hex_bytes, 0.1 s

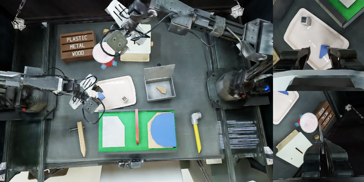R -85 558 334, -58 80 14, -67 -57 49, 4. L -178 767 150, 43 90 0, -61 29 -74, 37. Camera 852, -1 98 21, 100 1 0

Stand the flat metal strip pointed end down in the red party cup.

8B079B7BE7448D591BFFF88A79375D8C091E72A740
